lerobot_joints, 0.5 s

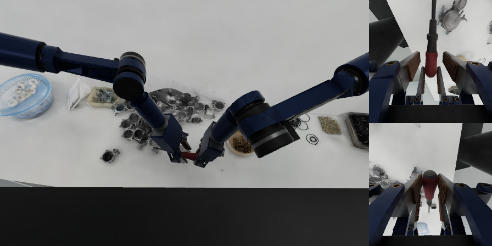R joints -2 70 -117 -107 -65 39, 239 -47 200, 6 20 -98, -97 25 0, 28. L joints 4 67 -95 84 -50 23, 252 -3 197, -10 -38 -92, 96 -26 0, 42. Torso joints 179. Base. Head 0 58. Camera 24 3 778, 52 0 -85, 0 -100 0
{"right_j1.pos": -2.4, "right_j2.pos": 69.7, "right_j3.pos": -116.9, "right_j4.pos": -106.8, "right_j5.pos": -64.7, "right_j6.pos": 39.4, "right_grip.pos": 37, "left_j1.pos": 4.2, "left_j2.pos": 67.5, "left_j3.pos": -95.1, "left_j4.pos": 83.8, "left_j5.pos": -49.7, "left_j6.pos": 23.0, "left_grip.pos": 56, "t1.pos": 179.0, "forward.pos": 0.0, "left.pos": 0.0, "turn_left.pos": 0.0, "pan.pos": 0.0, "tilt.pos": 58.0}

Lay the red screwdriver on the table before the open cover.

{"right_j1.pos": -2.4, "right_j2.pos": 69.7, "right_j3.pos": -116.9, "right_j4.pos": -106.8, "right_j5.pos": -64.7, "right_j6.pos": 39.4, "right_grip.pos": 0, "left_j1.pos": 4.2, "left_j2.pos": 67.4, "left_j3.pos": -95.2, "left_j4.pos": 83.8, "left_j5.pos": -49.7, "left_j6.pos": 23.0, "left_grip.pos": 0, "t1.pos": 179.0, "forward.pos": 0.0, "left.pos": 0.0, "turn_left.pos": 0.0, "pan.pos": 0.0, "tilt.pos": 58.0}
